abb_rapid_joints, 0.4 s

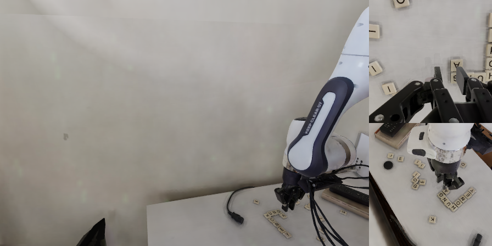R joints -5 40 0 -132 -3 173 3, 483 -37 40, 0 -1 -100, 7 100 -1, 26. Camera 113 523 545, 89 -34 -30, -36 -93 0
MoveAbsJ [-4.8,40.0,-0.2,-132.3,-3.3,172.7,3.0], vmax, fine, tool0;
g_MoveTo 26.3;

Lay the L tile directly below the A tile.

MoveAbsJ [-13.1,41.3,0.4,-127.4,0.2,168.7,3.3], vmax, fine, tool0;
g_MoveTo 26.5;
